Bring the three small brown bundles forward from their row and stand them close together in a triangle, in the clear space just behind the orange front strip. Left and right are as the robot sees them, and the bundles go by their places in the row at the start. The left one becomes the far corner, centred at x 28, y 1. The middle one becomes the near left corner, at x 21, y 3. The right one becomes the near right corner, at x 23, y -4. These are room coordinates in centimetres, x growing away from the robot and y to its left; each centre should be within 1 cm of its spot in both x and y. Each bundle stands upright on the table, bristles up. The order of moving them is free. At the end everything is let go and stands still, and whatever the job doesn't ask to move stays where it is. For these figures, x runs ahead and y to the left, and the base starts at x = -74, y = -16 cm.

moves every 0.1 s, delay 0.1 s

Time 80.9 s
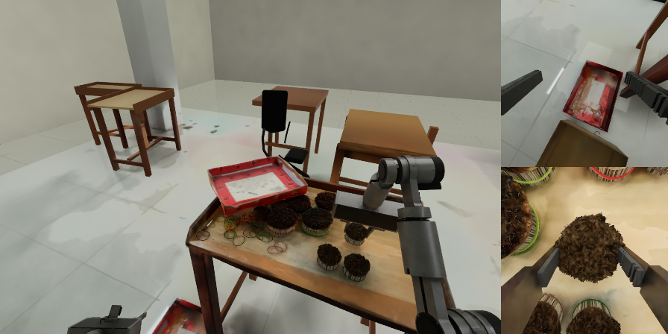C530 R573637381515591538593500462053e573611301 L395708365499571570600503499092e392643240 E500530

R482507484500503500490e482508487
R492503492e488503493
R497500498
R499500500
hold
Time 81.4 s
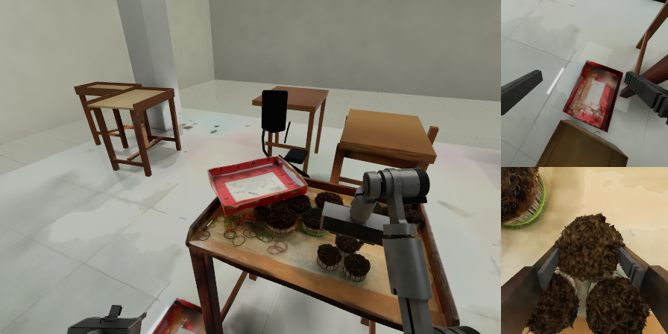C530 R566640375516592536591500459053e566615296 L395708365499571570600503499092e392643240 E500530

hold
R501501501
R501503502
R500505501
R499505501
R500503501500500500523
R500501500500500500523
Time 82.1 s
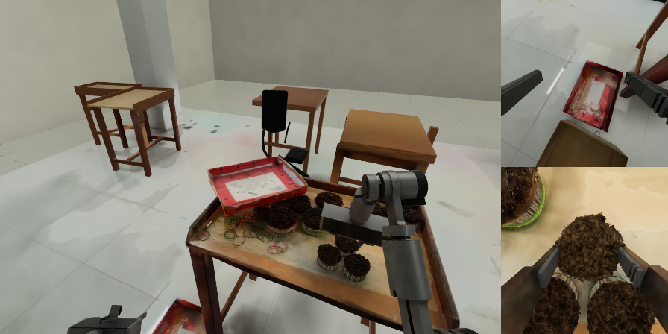C530 R566641376517591537591500459054e566615296 L395708365499571570600503499092e392643240 E500530

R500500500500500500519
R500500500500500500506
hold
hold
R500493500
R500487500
